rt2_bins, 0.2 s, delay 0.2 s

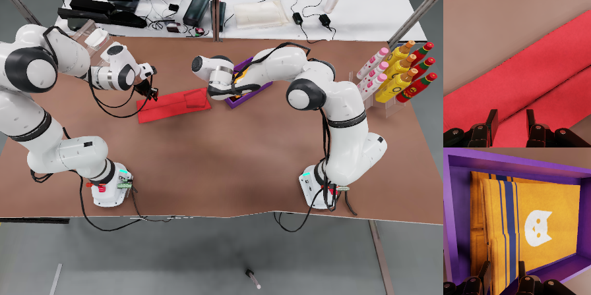R 515 -80 86, 32 -46 -83, 50 -67 55, 34. L 440 365 76, 1 -15 -99, -26 -96 14, 32. Camera -245 -20 1088, 36 -1 -93, 1 -100 1

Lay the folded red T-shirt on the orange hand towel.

0 132 122 142 143 140 128 155 124 142 127 126 131 146 161
